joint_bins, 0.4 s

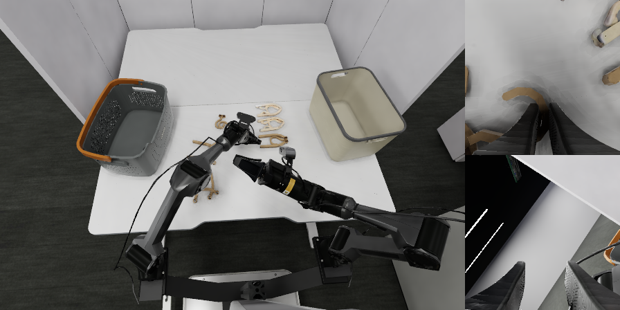R joints 51 68 -34 -19 -46 78, 190 9 397, 40 87 27, 56 0 -83, 34. L joints -37 150 -125 7 41 -17, 501 -52 13, 43 -22 -87, -45 -89 1, 10. Camera -117 46 993, 48 -3 -88, -6 -100 0

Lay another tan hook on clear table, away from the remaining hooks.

128 128 128 128 128 128 84 127 120 122 127 145 131 0
